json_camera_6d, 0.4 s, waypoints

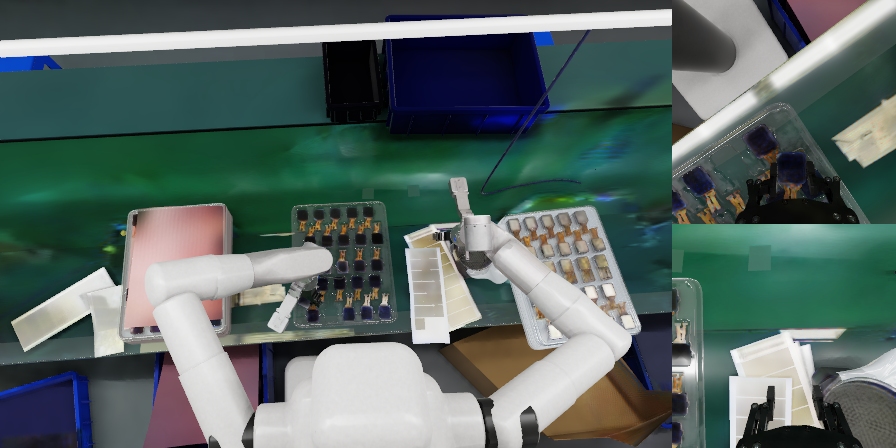R 316 34 1250, -3 4 100, 100 -5 3, 43. L -85 212 1242, -7 48 87, -88 -45 18, 33. Camera 1271, 0 -38 -93
{"right": {"position": [0.316, 0.034, 1.250], "rotation": [-0.054, -0.998, 0.037, 0.998, -0.053, 0.034], "gripper": 0.043}, "left": {"position": [-0.085, 0.212, 1.242], "rotation": [-0.475, 0.752, -0.456, -0.877, -0.447, 0.177], "gripper": 0.033}}

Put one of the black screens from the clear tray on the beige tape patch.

{"right": {"position": [0.316, 0.034, 1.251], "rotation": [-0.053, -0.998, 0.038, 0.998, -0.052, 0.033], "gripper": 0.042}, "left": {"position": [-0.144, 0.186, 1.253], "rotation": [-0.798, 0.464, -0.384, -0.582, -0.760, 0.291], "gripper": 0.022}}
